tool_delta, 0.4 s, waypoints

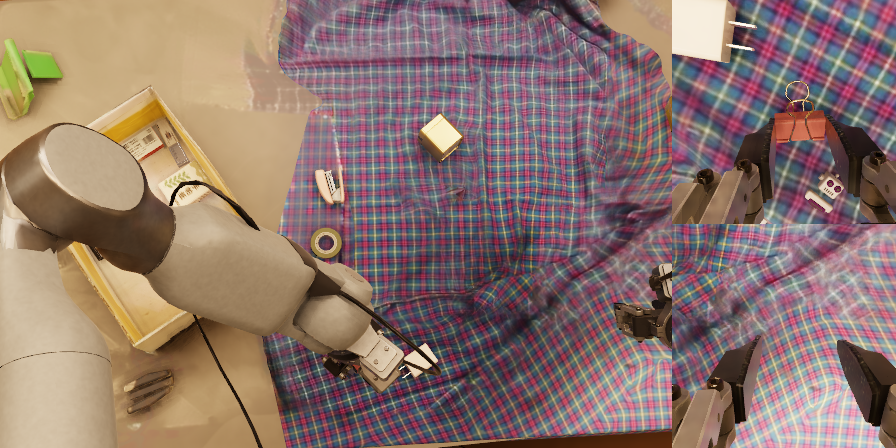R 402 1087 140, -3 95 30, 100 0 9, 52. L 36 1224 78, 12 99 -11, -67 0 -74, 31. Camera 1238, 0 97 23, 100 0 0

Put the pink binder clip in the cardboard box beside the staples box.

R500500500500500500500 L506501467500500500488
